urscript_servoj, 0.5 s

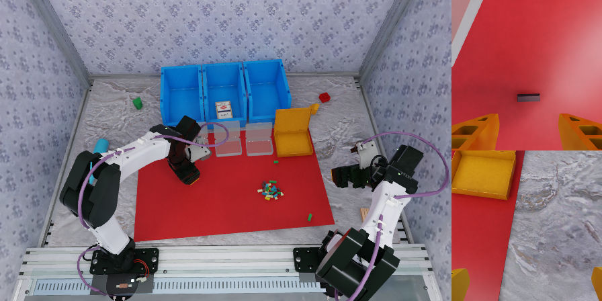R joints -39 58 42 -45 -32 -43, 239 -384 136, 64 16 -75, 23 -97 -1, 94. L joints -33 97 65 -50 2 20, 270 128 55, 8 -11 -99, -79 -61 0, 47. Camera -169 -5 950, 50 0 -86, -1 -100 -1
servoj([-0.6856, 1.0201, 0.7319, -0.7839, -0.5609, -0.7579]) # right
rq_move(0) # right
servoj([-0.5838, 1.6953, 1.1354, -0.8782, 0.0432, 0.3501]) # left
rq_move(128) # left

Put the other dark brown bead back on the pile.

servoj([-0.5807, 1.7302, 1.0203, -0.7272, 0.0415, 0.3358]) # left
rq_move(124) # left
